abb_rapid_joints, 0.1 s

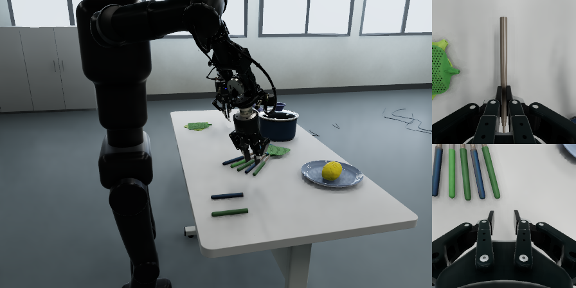R joints 92 -33 -43 85 -69 20 1, 385 -224 76, 22 19 -96, 63 -78 -1, 33. L joints -89 13 73 -49 101 6 -34, 434 352 59, 14 9 -99, 99 -4 14, 9. Camera 69 -1220 509, 18 92 -35, 98 -19 0
T_ROB_R: MoveAbsJ [91.8,-32.6,-42.8,85.3,-69.5,19.6,0.9], vmax, fine, tool0;
T_ROB_R: g_MoveTo 33.2;
T_ROB_L: MoveAbsJ [-88.6,13.0,73.4,-49.3,100.7,6.3,-34.4], vmax, fine, tool0;
T_ROB_L: g_MoveTo 8.6;

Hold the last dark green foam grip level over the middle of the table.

T_ROB_R: MoveAbsJ [92.3,-38.7,-44.4,91.0,-67.3,18.4,-3.3], vmax, fine, tool0;
T_ROB_R: g_MoveTo 33.5;
T_ROB_L: MoveAbsJ [-90.0,13.2,72.1,-51.8,96.9,1.3,-34.2], vmax, fine, tool0;
T_ROB_L: g_MoveTo 0.0;
